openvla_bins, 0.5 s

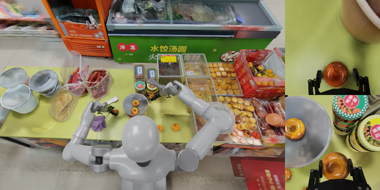R 88 12 1222, -44 19 88, 55 -72 43, 53. L -253 146 1368, 43 20 88, 57 69 -44, 70. Camera 1284, -1 -52 -85

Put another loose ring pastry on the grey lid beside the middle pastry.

66 138 135 123 133 123 42 128 128 128 128 128 128 254
